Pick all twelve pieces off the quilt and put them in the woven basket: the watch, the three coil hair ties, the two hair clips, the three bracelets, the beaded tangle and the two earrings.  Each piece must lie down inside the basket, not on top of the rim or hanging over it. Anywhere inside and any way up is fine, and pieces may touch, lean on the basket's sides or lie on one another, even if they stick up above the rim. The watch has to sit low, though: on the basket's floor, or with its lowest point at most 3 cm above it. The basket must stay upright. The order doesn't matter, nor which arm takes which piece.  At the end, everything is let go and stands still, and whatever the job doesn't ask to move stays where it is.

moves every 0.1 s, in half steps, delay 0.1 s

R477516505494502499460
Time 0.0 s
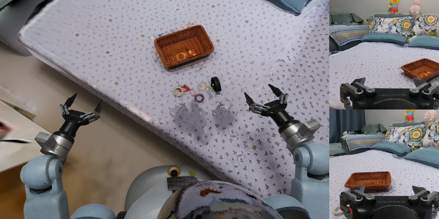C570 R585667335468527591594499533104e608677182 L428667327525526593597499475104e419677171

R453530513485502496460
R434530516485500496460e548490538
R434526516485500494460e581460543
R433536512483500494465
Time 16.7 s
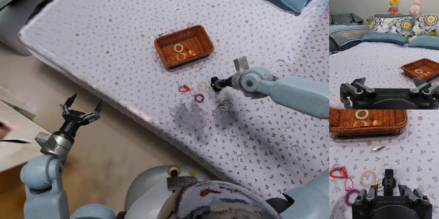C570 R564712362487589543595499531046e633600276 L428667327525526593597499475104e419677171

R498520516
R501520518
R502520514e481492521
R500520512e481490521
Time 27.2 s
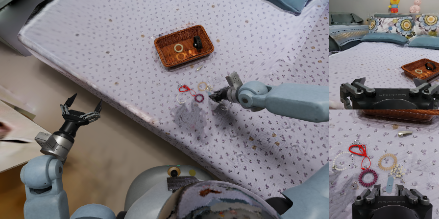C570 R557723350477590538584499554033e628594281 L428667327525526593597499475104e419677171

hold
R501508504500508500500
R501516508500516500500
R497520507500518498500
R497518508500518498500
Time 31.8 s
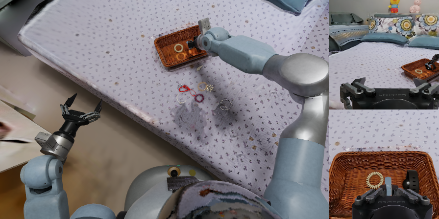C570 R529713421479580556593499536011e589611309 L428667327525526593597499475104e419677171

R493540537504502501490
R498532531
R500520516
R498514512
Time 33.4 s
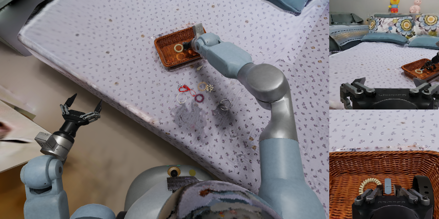C570 R526727431478577560593499536023e577626312 L428667327525526593597499475104e419677171

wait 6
R502474486
R504450473496500499500
R499436466
R495436462496498501500
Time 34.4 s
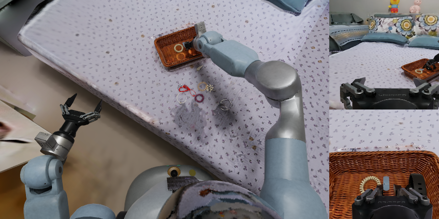C570 R528719427479578559594499535023e583620311 L428667327525526593597499475104e419677171

R497450448494498499500
R498452446
R497462440496498499500
R501472433
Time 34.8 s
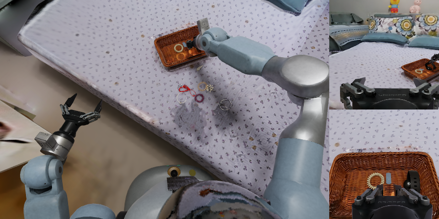C570 R529711418480580556594499535023e592611308 L428667327525526593597499475104e419677171

R500482429496498499500
R502492427494498499500
R502498427
R506504428496500499500
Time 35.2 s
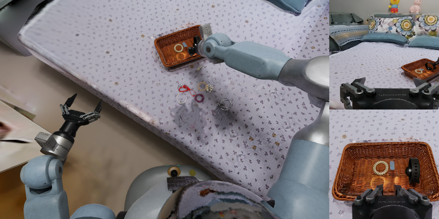C570 R531707403481582554594499535023e602606303 L428667327525526593597499475104e419677171

R506512426494500499500
R502510427494498499500
R508514428
R506516430496498499500
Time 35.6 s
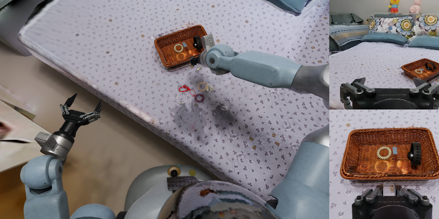C570 R533709391482584551594499535023e608604300 L428667327525526593597499475104e419677171

R508520428493498497500
R506518430
R506522432496500499500e531518479
R508526430e531522479
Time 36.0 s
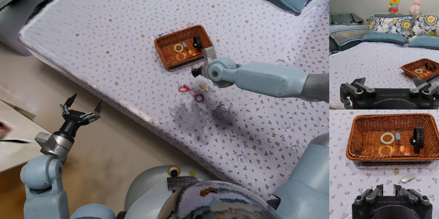C570 R535713376483586549594499535023e615604296 L428667327525526593597499475104e419677171

R504526429494500499500
R506526426494498499500
R506524430494498499500
R510528430494500499500
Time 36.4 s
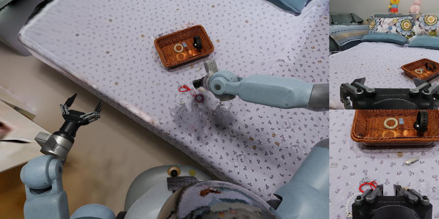C570 R536717364483587546593499536023e619607292 L428667327525526593597499475104e419677171

R507524436e524524482
R508522442496500499500e522526483
R501516453
R499506476
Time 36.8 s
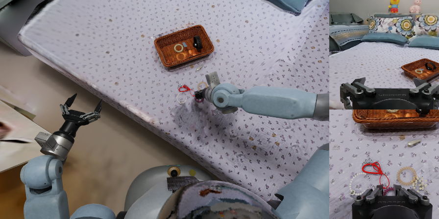C570 R538722352484588544594499535023e624610289 L428667327525526593597499475104e419677171

R503508479498500498500
R505510479
R503510477
R503508479
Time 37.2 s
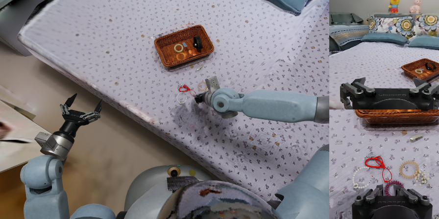C570 R538723347484589543594499535023e625611288 L428667327525526593597499475104e419677171

R504508483498500498500
R504508483
R504508483e507510493
R504508483e509512493
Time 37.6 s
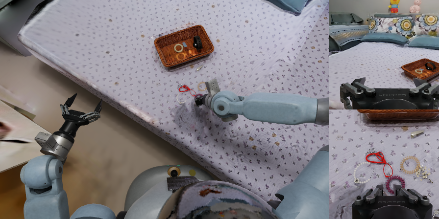C570 R539724345485589543594499535023e625611287 L428667327525526593597499475104e419677171

R501504490
hold
hold
hold
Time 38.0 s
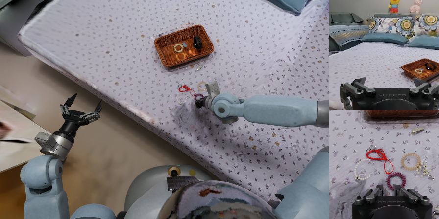C570 R539725343485589542594499535023e626612287 L428667327525526593597499475104e419677171

hold
R501506504
R499510508
R499510508
R499510508
R497512510
